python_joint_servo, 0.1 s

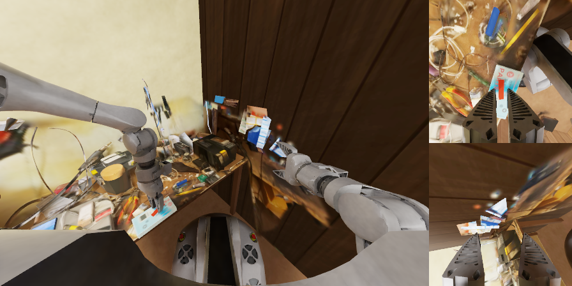R joints -126 10 9 -167 97 -12 -55, 187 -253 257, 94 0 -35, -35 1 -94, 119. L joints -40 56 147 -116 -134 58 31, 91 283 47, -9 5 -100, -49 -87 0, 32. Base. Camera -235 25 573, 87 0 -50, 0 -100 0
right.servo_j([-2.206, 0.181, 0.160, -2.919, 1.695, -0.201, -0.966])
right.gripper.move(0.119)
left.servo_j([-0.696, 0.974, 2.570, -2.023, -2.337, 1.006, 0.547])
left.gripper.move(0.032)
base.move(0.000, 0.000, 0.000)

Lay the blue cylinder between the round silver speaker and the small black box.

left.servo_j([-0.729, 0.974, 2.571, -2.024, -2.366, 1.032, 0.552])
left.gripper.move(0.033)
